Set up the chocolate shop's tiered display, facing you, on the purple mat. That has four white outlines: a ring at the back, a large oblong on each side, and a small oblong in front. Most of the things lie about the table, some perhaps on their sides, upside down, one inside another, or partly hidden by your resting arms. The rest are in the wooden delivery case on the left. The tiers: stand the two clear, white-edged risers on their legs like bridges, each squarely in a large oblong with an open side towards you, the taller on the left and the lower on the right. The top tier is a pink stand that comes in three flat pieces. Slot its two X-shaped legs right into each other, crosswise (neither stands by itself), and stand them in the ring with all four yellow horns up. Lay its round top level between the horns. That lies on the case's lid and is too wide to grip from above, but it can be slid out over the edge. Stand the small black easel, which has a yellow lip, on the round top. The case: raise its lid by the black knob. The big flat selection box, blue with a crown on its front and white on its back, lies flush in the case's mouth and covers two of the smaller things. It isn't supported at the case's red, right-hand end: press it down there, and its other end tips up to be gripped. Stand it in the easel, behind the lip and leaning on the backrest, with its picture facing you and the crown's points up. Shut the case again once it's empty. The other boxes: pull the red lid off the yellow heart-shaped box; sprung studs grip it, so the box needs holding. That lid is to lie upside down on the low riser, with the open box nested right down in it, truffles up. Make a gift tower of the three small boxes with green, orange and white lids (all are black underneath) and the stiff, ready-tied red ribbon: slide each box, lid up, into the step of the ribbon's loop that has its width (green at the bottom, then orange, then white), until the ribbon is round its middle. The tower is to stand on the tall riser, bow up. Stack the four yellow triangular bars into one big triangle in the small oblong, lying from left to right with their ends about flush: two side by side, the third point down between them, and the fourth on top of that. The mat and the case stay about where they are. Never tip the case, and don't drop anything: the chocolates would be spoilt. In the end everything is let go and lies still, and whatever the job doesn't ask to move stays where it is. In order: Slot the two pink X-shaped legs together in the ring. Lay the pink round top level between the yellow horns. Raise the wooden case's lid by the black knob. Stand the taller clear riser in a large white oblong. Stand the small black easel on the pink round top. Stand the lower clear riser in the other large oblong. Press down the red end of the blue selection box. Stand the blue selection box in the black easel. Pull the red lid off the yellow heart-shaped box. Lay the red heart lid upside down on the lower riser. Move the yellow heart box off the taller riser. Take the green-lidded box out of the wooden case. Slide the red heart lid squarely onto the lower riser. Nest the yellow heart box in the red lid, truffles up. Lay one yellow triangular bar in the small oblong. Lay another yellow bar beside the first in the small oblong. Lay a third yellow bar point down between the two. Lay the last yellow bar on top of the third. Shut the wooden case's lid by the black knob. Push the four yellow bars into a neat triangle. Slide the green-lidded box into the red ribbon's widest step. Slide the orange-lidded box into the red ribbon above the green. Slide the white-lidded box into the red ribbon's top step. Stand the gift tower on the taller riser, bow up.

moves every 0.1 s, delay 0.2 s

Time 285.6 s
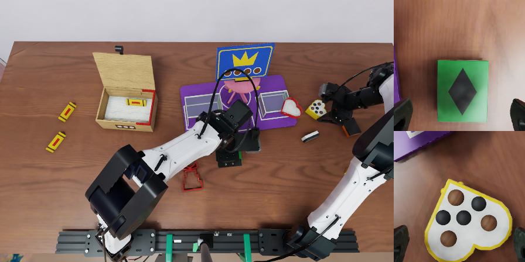C569 R615689342460590517535498594085 L530681300537593501503500400079

R515464502505500498500
R511472504505500498500
R501478505504508498500
R492482505503516498500
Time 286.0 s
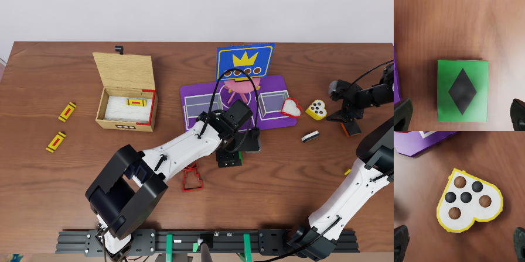C569 R618682340459590517536499593085 L530681300537593501503500400079

R484479502501524500510
R480470501500528500510
R478467503500529500505
R478470502499531500500
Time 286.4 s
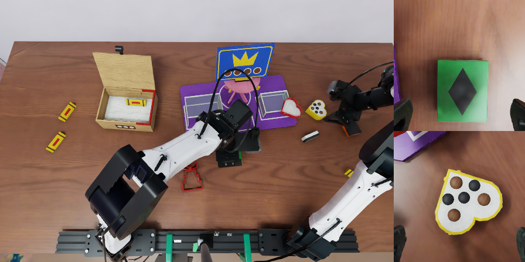C569 R617683340463590523549498587092 L530681300537593501503500400079

R480475501498532501500
R481477499497532501500
R482478499497532501500
R483477500498532500500
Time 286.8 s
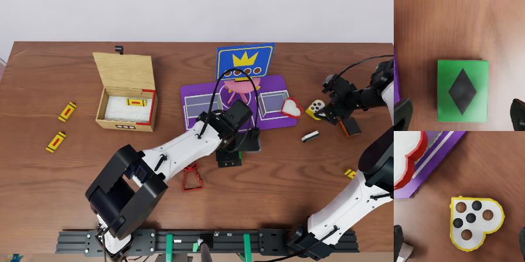C569 R609678341471591531570498571094 L530681300537593501503500400079

R483478500498533500500
R483479500499533500500
R484481500499533499500
R485483500499533499500
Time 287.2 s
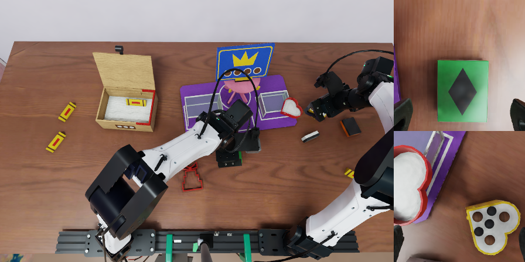C569 R602677341480592534587501549094 L530681300537593501503500400079

R486484500499534499500
R487484500500534499500
R487484500501534499500
R488483500502534498500
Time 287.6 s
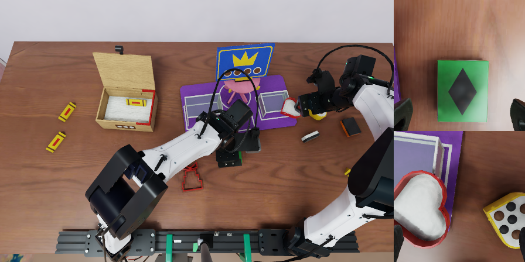C569 R596676341489593534596502526094 L530681300537593501503500400079

R488483500502534498500
R488483500502534498500
R489483500502533498500
R491483499502531498500
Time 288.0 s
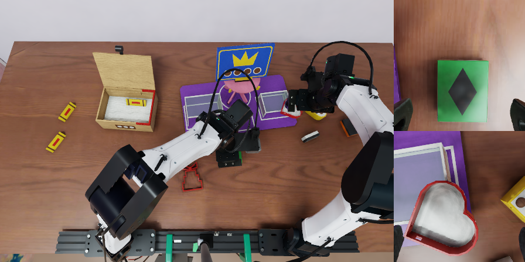C569 R589676341500595532600502495094 L530681300537593501503500400079

R495482501503526497500
R501483504505519497500
R504486507506513497500
R505489507506508497500
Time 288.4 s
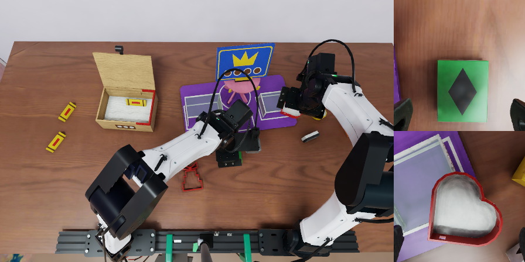C569 R584677340509596526595500470094 L530681300537593501503500400079

R504491507506505497500
R503495505504503498500
R502497502503502498500
R501497501502502498500
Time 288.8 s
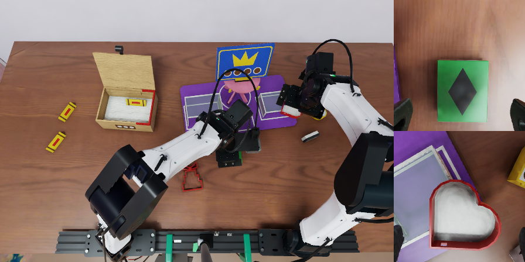C569 R585677341511595529593500464094 L530681300537593501503500400079

R501496500502502498500
R502495500502502498500
R501495501502502498500
R501494501502502498500
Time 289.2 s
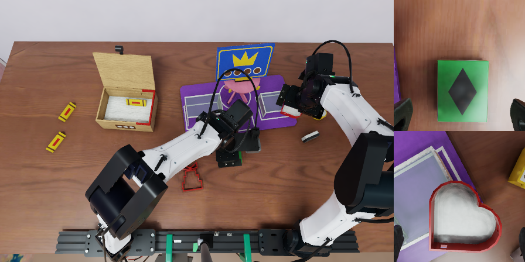C569 R585677341511595529593500464094 L530681300537593501503500400079

R501494501502502498500
R501494501
R501494501
R501494501
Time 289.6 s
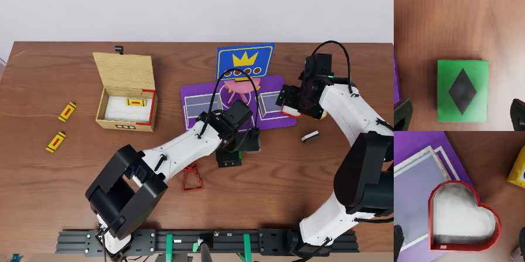C569 R585677341513595529593499462094 L530681300537593501503500400079

R500494501
R500495501
R500496501
hold
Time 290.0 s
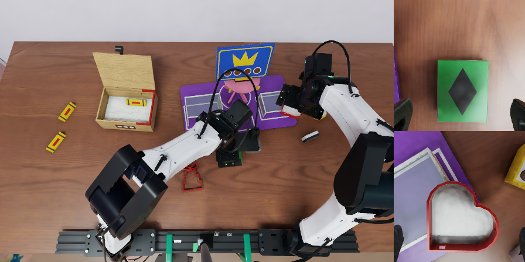C569 R585677341514595530592498462094 L530681300537593501503500400079

hold
hold
R500506500
R500512501
R499512499
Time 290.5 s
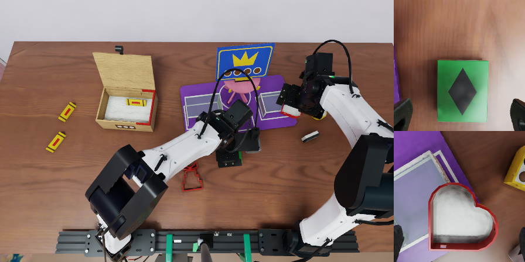C569 R585676342514594531592499462094 L530681300537593501503500400079

R499514498
R499516498
R500517498498501501500
R500517497
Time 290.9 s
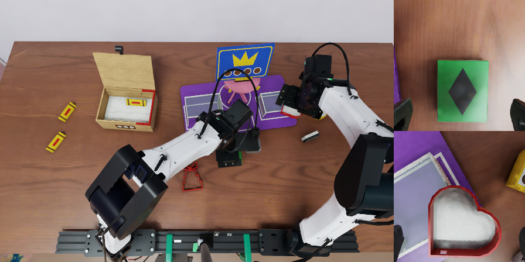C569 R585678342514594532592499462094 L530681300537593501503500400079

R500518497497501501500
R500520498497500501500
R499522497496500501500
R499521496496500501500
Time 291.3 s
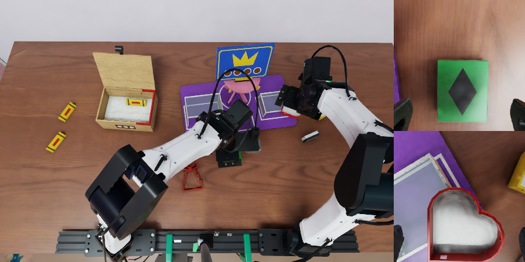C569 R585679343514593534592500461094 L530681300537593501503500400079

R499520496495500501500
R499519495495500501500
R499517496495500501500
R499517496495500501500
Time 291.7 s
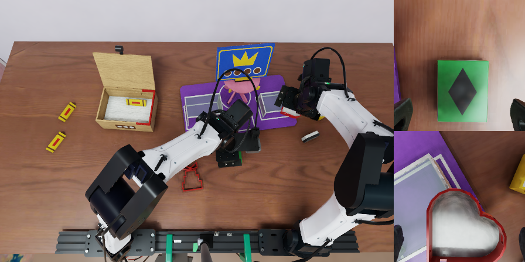C569 R585680343514593535592500461094 L530681300537593501503500400079

R499517496495500501500
R499514497496500501500
R500507498
R500502499
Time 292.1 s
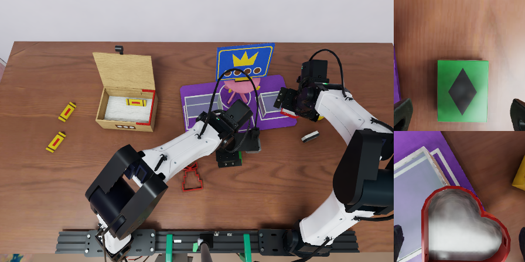C569 R585683342514594532592499461094 L530681300537593501503500400079

hold
hold
R500501500500500501460
R500501500500500500460
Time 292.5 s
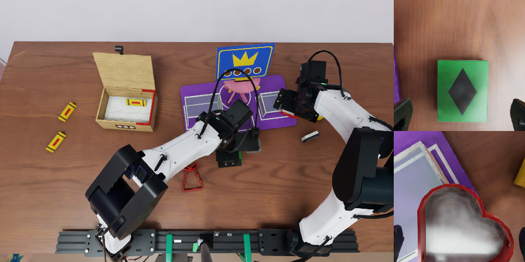C569 R585684342514594531592499461094 L530681300537593501503500400079

R500501500500500500460
R500501500500500500460
R500501500500500500460
R500501500500500500460
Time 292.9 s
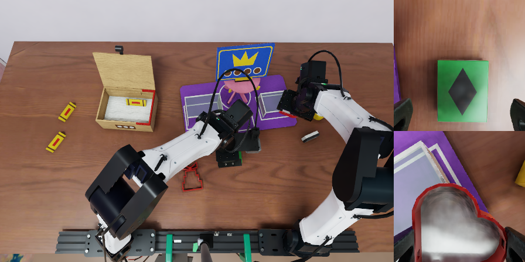C569 R585684342514594531592499461068 L530681300537593501503500400079

R498495501
R497489502
R489488508
R483486516
R479487523503499499490
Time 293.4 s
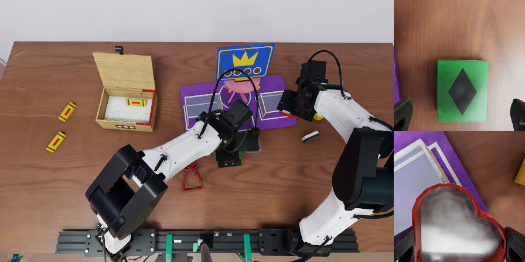C569 R585684341513595529592499461068 L530681300537593501503500400079

R483487523504500499490
R488488521504501499490
R493488517504502498490
R495490515504501498490
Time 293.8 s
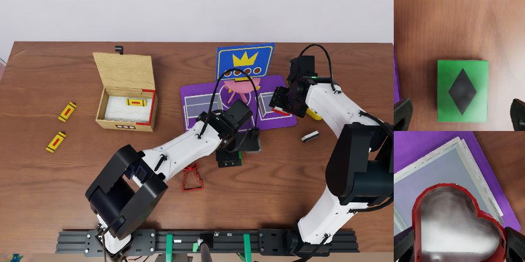C569 R578684344511595528593500463068 L530681300537593501503500400079

R496492514504501498490
R496493514503501498490
R496493513503500498490
R497496511503500498490
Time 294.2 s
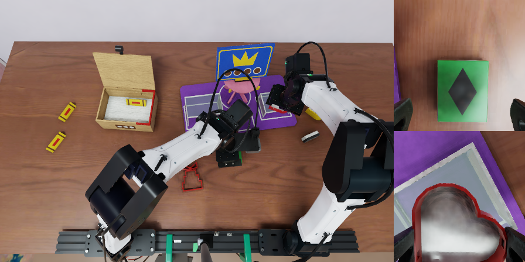C569 R576684346512595529593500462068 L530681300537593501503500400079

R498499509503500499490
R498500508
R498500507
R498500505
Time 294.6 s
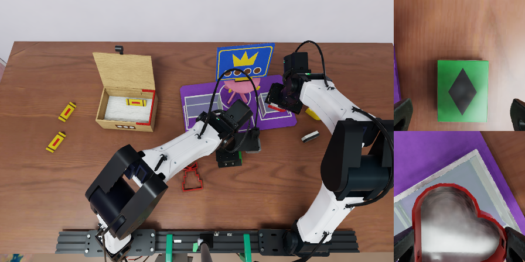C569 R576684348513595530592499462068 L530681300537593501503500400079

R498500504
R498500504
R498500504
R498501504
R498500503
R499500503
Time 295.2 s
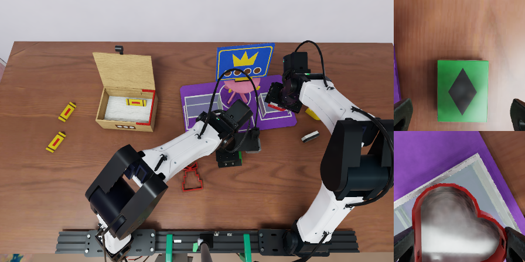C569 R576684349513594531592499462068 L530681300537593501503500400079

R499500503
R499500502
hold
hold
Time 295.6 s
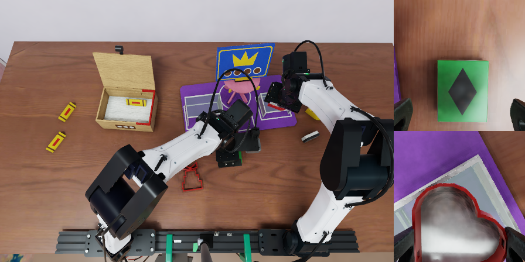C569 R575684349514594531592499462068 L530681300537593501503500400079

hold
R499500500500500500517
R500500500500500500517
R500500500500500500514
R501496500
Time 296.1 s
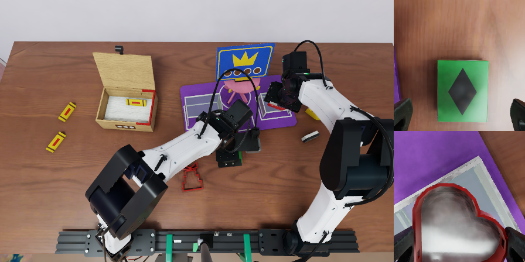C569 R575684349514594531592499462076 L530681300537593501503500400079

R501496500
R501496500
R501491503502500500500
R501485507504500500500
R500480505504500500500
R499475502504500500500
R499473498503500499500
R498470497503500499500
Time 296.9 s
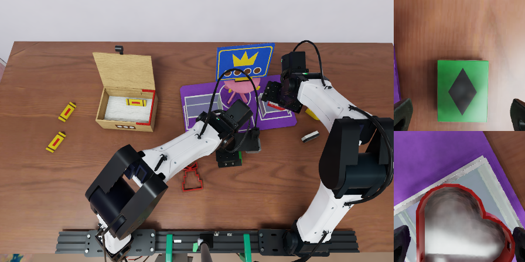C569 R575685349513594531593500462083 L530681300537593501503500400079

R497461495504500499500
R496454493504500499500
R497457496505500499500
R498462501506500499500
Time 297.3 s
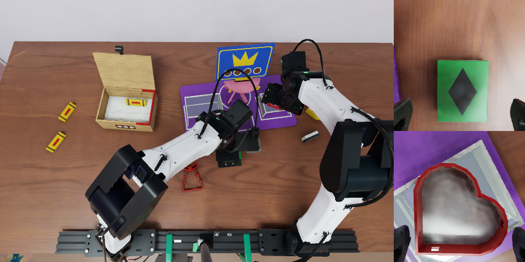C569 R574682345513596526593498462083 L530681300537593501503500400079

R509472503507492500500
R518478502507484500500
R524481501507476500500
R529486495505473499500
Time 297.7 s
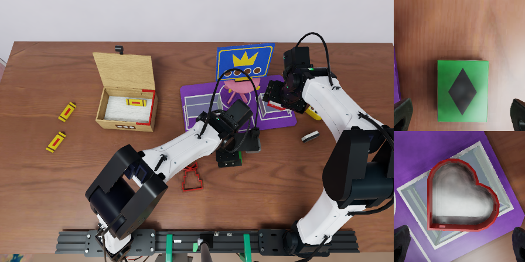C569 R573676345511595529594500465083 L530681300537593501503500400079

R526490494504470499500
R523491494504468499500
R521490495505466499500
R521490496505466500500
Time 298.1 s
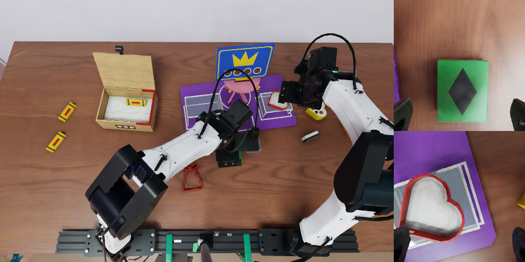C569 R583674346503594535599502486083 L530681300537593501503500400079

R521490497506466500500
R521491498506466500500
R521493502506466500500
R521498502506466500500
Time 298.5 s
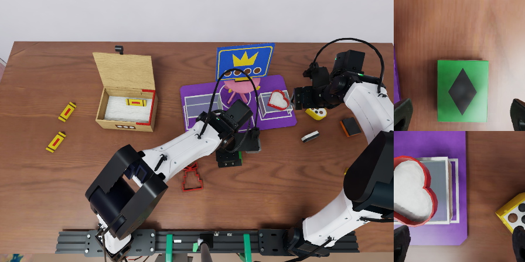C569 R592673344491593536599504514083 L530681300537593501503500400079

R521502502506466500500
R521503502507466500500
R522503502508466500500
R522503502508466501500
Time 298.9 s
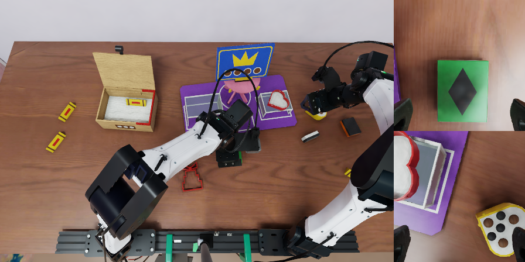C569 R600674343479592534591505542083 L530681300537593501503500400079

R524503502509466501500
R524504503510467500500
R524504503510467500500
R523504502509468500500
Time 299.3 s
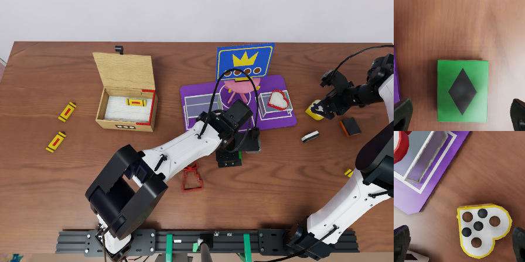C569 R608678343467590528574506567083 L530681300537593501503500400079

R517501503509476500500
R516502502509478500500
R514500501507480500500
R515502502507481500500
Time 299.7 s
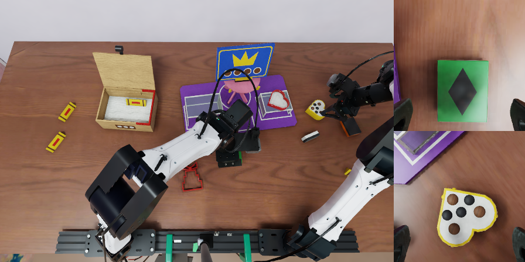C569 R615680342459589522554504584083 L530681300537593501503500400079

R513503500506485500500
R507504500505490501500
R502503501504494501500
R498504501503496501500
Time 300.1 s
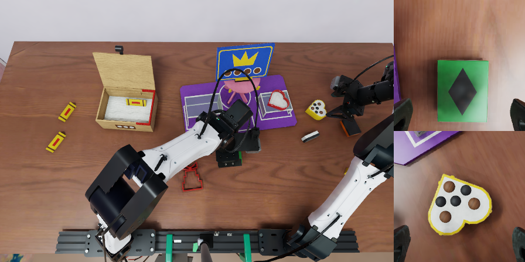C569 R619682343456588518540502592083 L530681300537593501503500400079

R497505501503498501500
R495507500
R494505497
R495499497
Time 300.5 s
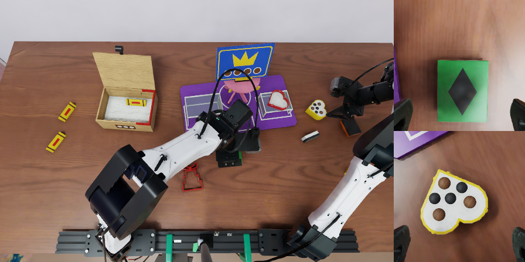C569 R619684344456588519537499593083 L530681300537593501503500400079

R496497498
R496497498
R496496498
R496496498
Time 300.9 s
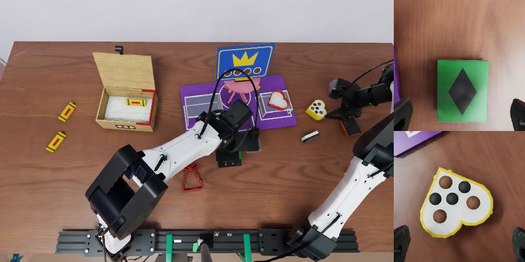C569 R619685343456588518537499593083 L530681300537593501503500400079

R497495499
R498494500
R499494500
R500494500
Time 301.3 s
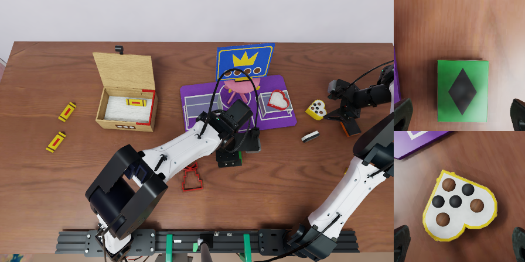C569 R618686343454587518537501593083 L530681300537593501503500400079

R501493501
R501493501
R501494501
R501497501
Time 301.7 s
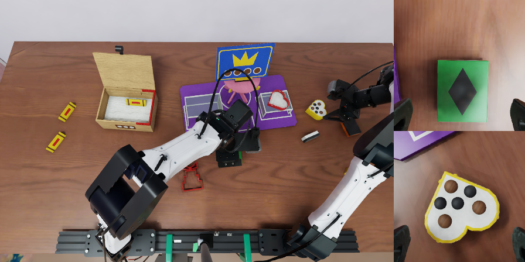C569 R618686342454587518536500593083 L530681300537593501503500400079

hold
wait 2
R498506501
R495511503
R494511501
